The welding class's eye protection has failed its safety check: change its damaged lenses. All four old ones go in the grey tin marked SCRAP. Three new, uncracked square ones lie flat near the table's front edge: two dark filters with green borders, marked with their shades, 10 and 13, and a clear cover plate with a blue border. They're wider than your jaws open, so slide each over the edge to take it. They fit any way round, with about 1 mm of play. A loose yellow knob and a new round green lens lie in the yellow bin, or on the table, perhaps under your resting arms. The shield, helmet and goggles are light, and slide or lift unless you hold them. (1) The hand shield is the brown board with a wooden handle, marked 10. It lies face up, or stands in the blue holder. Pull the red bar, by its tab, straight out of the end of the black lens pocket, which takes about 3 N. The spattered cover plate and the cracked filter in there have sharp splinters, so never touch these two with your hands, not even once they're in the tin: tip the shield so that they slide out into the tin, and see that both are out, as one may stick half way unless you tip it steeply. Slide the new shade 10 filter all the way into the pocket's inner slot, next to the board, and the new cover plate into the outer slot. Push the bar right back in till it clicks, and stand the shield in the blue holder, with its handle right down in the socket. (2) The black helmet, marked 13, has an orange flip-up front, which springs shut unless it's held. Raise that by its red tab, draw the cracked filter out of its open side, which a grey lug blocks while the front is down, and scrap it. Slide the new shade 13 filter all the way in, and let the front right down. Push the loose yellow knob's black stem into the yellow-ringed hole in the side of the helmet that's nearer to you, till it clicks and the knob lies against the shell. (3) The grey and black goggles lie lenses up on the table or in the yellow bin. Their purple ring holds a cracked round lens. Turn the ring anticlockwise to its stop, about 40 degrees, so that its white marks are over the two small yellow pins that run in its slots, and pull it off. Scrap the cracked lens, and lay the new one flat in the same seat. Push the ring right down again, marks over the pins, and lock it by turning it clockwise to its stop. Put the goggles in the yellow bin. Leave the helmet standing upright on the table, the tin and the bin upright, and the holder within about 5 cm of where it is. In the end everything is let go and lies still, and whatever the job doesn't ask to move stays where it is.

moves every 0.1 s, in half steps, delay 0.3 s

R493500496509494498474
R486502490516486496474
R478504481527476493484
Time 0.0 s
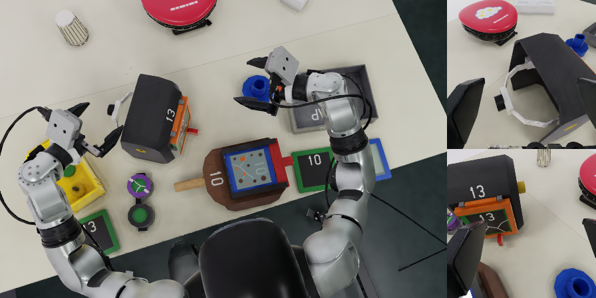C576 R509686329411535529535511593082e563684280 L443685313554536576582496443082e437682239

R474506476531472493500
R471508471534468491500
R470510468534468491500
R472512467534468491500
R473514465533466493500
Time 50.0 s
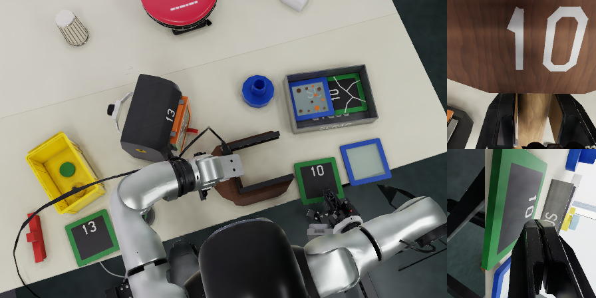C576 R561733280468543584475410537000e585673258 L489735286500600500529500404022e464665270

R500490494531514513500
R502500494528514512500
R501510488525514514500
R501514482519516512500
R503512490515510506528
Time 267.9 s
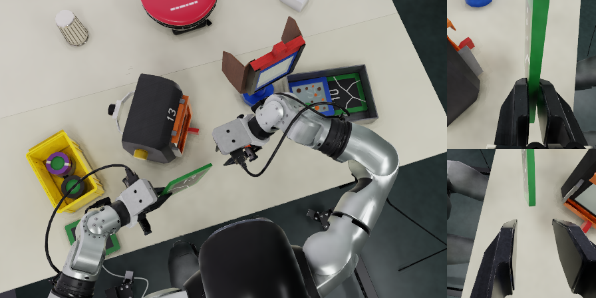C576 R499696292439573469455499589030e564664284 L473707277572555541551497414007e434676212

R486490498
R486490498500498500500
R486490498
R484490497500498500500
R488492499
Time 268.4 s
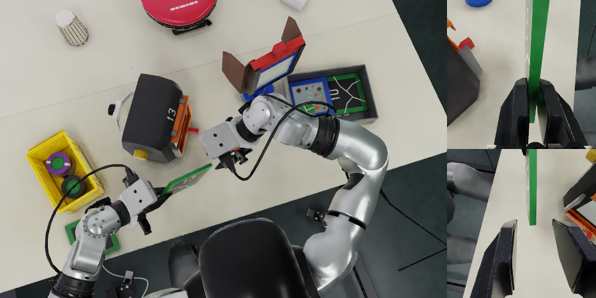C576 R495694290442575467452501588030e560663286 L473707277572555541551497414007e434676212

R493494502
R499496504
R499494504
R499496504
R497496503
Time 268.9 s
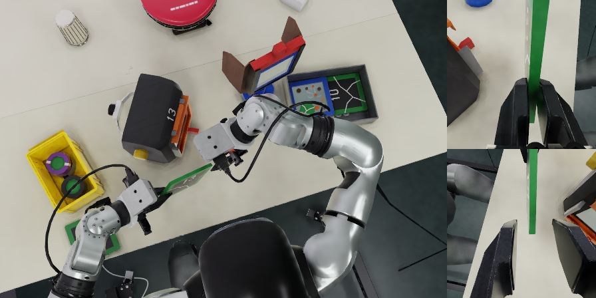C576 R493693289443575467450501587030e558662287 L473707277572555541551497414007e434676212

R497496503
R498496501
hold
hold
hold
hold
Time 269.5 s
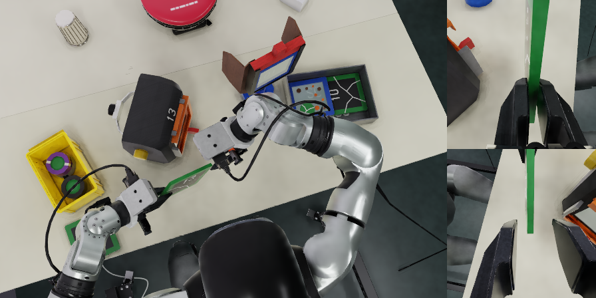C576 R493693289442575467451501587030e557662287 L473707277572555541551497414007e434676212

hold
R493510496
R486520490
R481530486
R482534484
R483532487
R492522493
R493518494
R495518494
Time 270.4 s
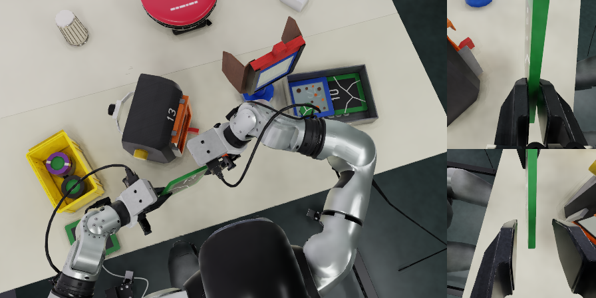C576 R489696287442574467451501587030e555665288 L473707277572555541551497414007e434676212

R492520491
R493518494
R493518494
R493520494
R495516494
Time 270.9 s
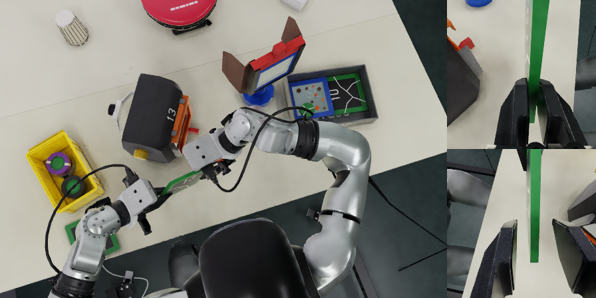C576 R487699285442574466451501587030e554667288 L473707277572555541551497414007e434676212

R499510498
R502506501
R502506499
R502506499
R501506498
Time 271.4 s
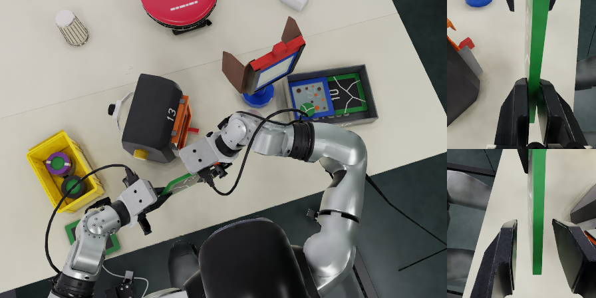C576 R486701284442574466451501587030e553668288 L473707277572555541551497414007e434676212

R502506501
hold
hold
hold
R500500500501500502470
R500500500499500502470
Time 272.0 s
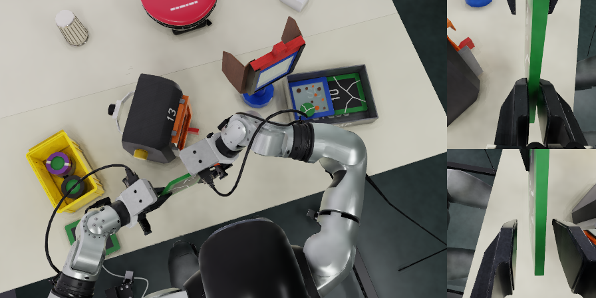C576 R486702284442574466451501587030e553668288 L473707277572555541551497414007e434676212

R499498502499500502483
R499498502500500500494
R500498500500500500494
R500498500500500500494
hold
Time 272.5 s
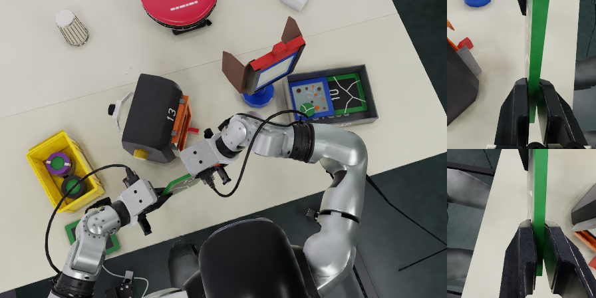C576 R486703284442574467451500587007e553668288 L473707277573555541551497414007e434676212

hold
hold
hold
L498500499500498500524
L498500499500498500524
L501500498498500499518
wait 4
L499500498
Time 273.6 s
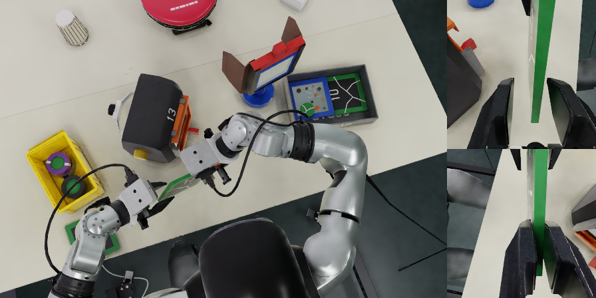C576 R486702284442574466451501587007e553668288 L473707277572555542552498414029e434676212

L497498497
L481484488
L466472482
R507500504502500501494 L453466482499494504500
R514500508504500501494 L447464489498490508500
